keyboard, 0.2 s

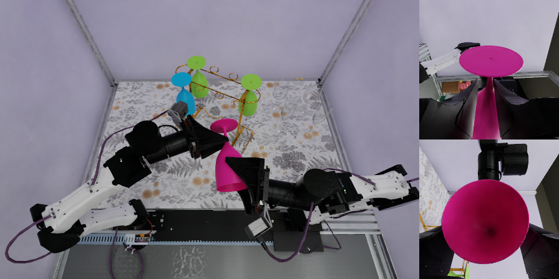R 43 509 210, -98 1 19, -2 -100 -1, 78. L 30 509 293, 93 -2 36, -1 -100 -3, 23. Camera 940, -1 86 50, 100 1 0

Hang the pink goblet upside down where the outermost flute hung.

R> x16 L> f1 x4
